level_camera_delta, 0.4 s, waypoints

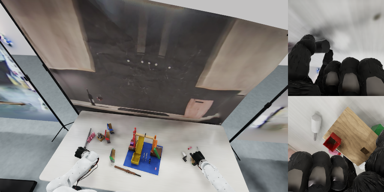R 469 1241 450, -9 100 4, -1 4 -100, 62, tips -23 -104 189, -22 -182 188, -4 -125 121, 9 -127 110, 20 -126 101. L -544 1261 531, 0 73 69, -100 2 -3, 31, tips 0 120 187, -4 168 185, 1 125 124, 13 124 111, 23 124 101. Camera 1274, 1 71 71, 100 -1 0

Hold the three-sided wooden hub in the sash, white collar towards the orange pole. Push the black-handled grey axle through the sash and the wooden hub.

R500501498500500500503t500500500i501501500l500500500 L502501500500500500504t500500500i500500500l500500500
